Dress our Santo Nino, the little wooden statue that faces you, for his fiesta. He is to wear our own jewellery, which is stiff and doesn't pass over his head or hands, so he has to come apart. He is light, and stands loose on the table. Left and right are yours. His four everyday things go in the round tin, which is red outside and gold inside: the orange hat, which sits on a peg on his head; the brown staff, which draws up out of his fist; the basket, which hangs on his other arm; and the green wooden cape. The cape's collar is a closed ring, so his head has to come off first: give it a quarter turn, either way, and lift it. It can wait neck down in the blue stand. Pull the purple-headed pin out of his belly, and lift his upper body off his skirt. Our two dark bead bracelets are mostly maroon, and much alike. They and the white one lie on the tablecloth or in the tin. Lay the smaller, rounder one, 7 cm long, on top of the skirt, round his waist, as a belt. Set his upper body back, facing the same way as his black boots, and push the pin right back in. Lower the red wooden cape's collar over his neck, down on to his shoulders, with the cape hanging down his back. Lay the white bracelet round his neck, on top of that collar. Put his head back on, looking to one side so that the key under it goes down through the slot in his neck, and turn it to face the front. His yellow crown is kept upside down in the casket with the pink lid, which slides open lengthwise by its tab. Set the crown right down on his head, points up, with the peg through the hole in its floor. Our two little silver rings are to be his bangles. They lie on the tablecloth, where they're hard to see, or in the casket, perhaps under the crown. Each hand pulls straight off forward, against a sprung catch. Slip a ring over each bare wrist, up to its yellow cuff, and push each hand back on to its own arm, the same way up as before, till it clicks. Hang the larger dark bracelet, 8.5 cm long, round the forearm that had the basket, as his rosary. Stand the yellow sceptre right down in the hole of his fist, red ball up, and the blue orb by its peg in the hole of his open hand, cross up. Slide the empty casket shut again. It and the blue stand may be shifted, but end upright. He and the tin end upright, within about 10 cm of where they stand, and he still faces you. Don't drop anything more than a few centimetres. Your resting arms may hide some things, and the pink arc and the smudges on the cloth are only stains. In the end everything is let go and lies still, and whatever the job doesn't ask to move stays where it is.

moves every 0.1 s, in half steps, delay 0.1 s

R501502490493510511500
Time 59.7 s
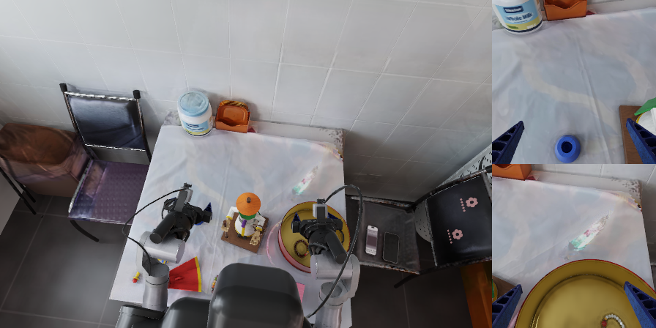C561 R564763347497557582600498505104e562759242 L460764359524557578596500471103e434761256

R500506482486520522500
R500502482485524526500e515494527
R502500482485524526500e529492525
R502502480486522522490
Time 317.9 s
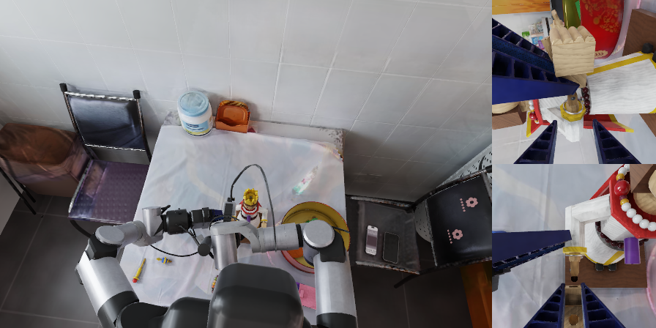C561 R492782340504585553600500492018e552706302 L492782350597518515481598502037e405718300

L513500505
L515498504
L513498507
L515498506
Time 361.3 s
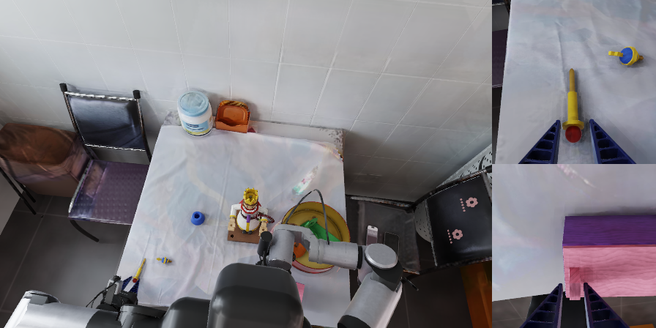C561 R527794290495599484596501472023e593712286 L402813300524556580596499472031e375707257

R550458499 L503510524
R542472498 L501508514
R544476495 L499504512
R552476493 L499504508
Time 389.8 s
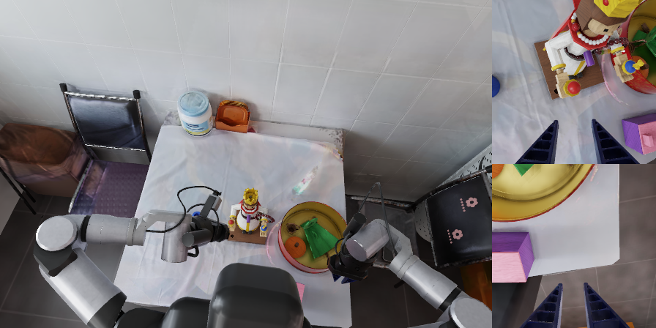C561 R583776289495599485596501472023e618684252 L486758331541582539587477457035e394682296

L439536496513516507500
L445538494513518507500
L449538495513518509500
L455534495511514509500
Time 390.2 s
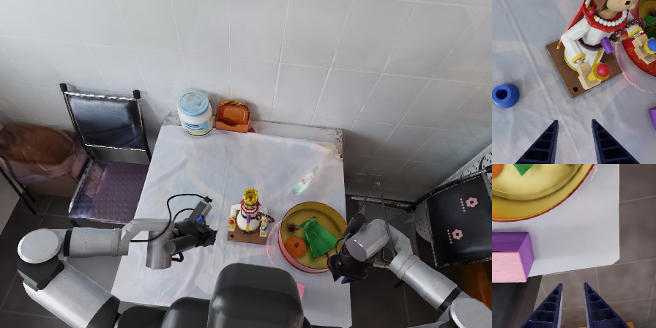C561 R583776289495599485596501472023e618684252 L474766331542580543582487444035e387682288

L473520495507508505500
L479516494505506506500
L480516498507508505500
L480518498505508506500
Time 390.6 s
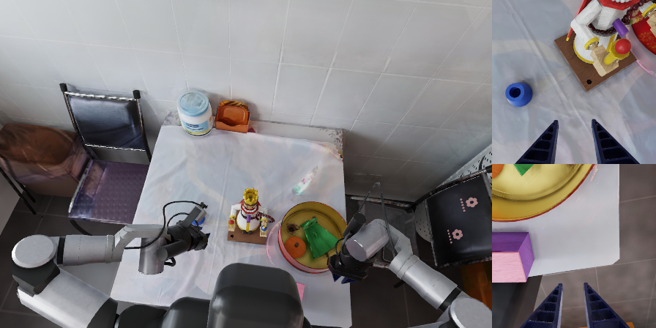C561 R583776289495599485596501472023e618684252 L469770331541579544578494438035e384682285

L482514498504506504500
L484510500504504504500
L486510497502504504500
L490508499504504502500
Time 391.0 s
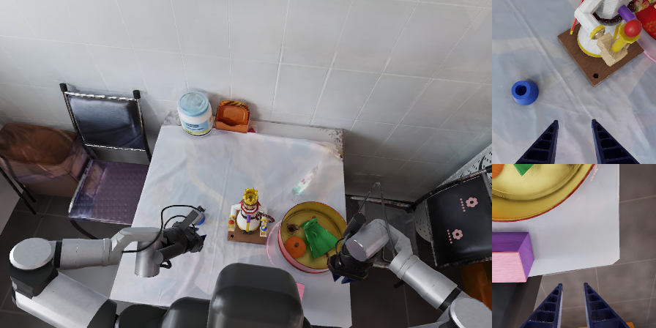C561 R583776289495599485596501472023e618684252 L466772330541579545576497435035e383682283

L488508501504504502500
L488508499502504504500
L490506501
L494502501
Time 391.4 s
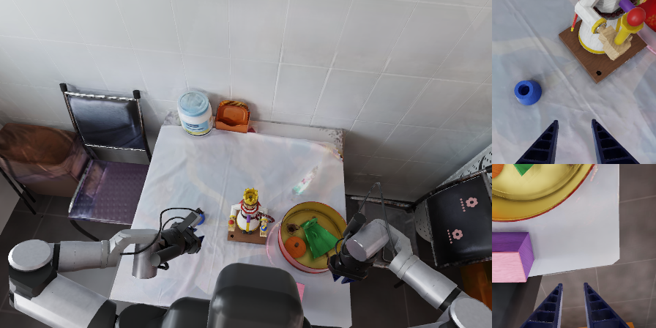C561 R583776289495599485596501472023e618684252 L464774330541579546574500433035e383682282

hold
hold
hold
hold
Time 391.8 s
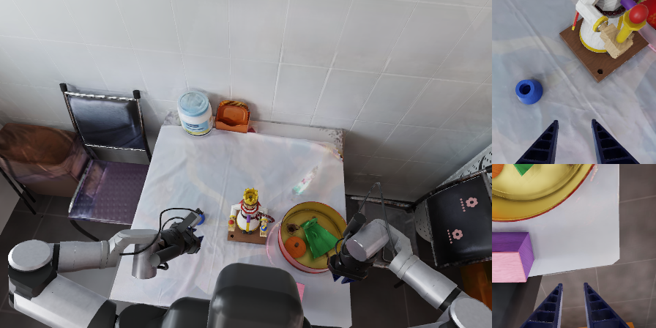C561 R583776289495599485596501472023e618684252 L464774330541579546574500433035e383682281

hold
hold
hold
hold
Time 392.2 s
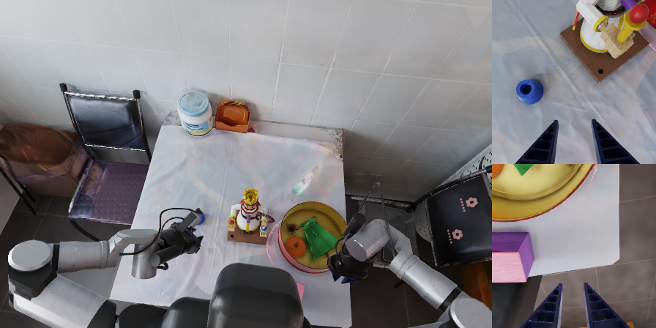C561 R583776289495599485596501472023e618684252 L464774330541579546574500433035e383682281

hold
hold
hold
hold
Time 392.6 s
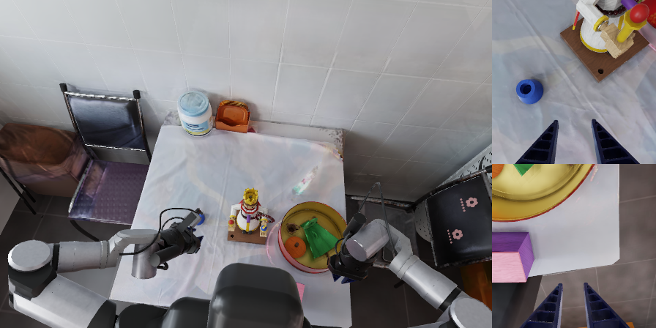C561 R583776289495599485596501472023e618684252 L464774330541579546574500433035e383682281

hold
hold
hold
